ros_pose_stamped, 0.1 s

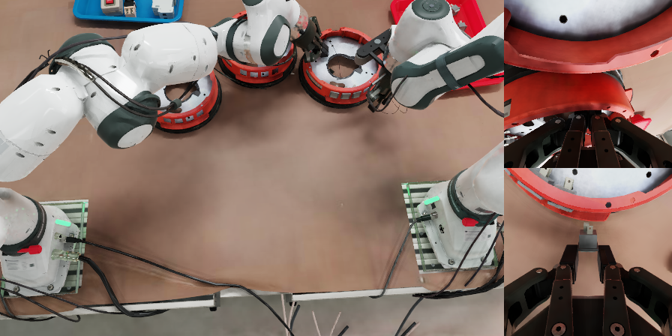R 286 -367 62, -1 1 -100, 54 -84 -2, 24. L 470 -240 50, 13 -55 -83, 96 -13 24, 0. Camera -249 8 1085, 34 -2 -94, -7 -100 0
right_pose: {position: {x: 0.2864, y: -0.3668, z: 0.0619}, orientation: {x: -0.959, y: -0.284, z: 0.005, w: 0.007}}
right_gripper: {position: 0.0239}
left_pose: {position: {x: 0.4697, y: -0.2400, z: 0.0504}, orientation: {x: 0.741, y: 0.604, z: -0.128, w: 0.264}}
left_gripper: {position: 0.0002}

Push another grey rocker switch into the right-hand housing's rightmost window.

right_pose: {position: {x: 0.2990, y: -0.3606, z: 0.0639}, orientation: {x: -0.960, y: -0.281, z: -0.001, w: 0.000}}
right_gripper: {position: 0.0005}
left_pose: {position: {x: 0.4609, y: -0.2260, z: 0.0255}, orientation: {x: 0.748, y: 0.606, z: -0.126, w: 0.241}}
left_gripper: {position: 0.0001}
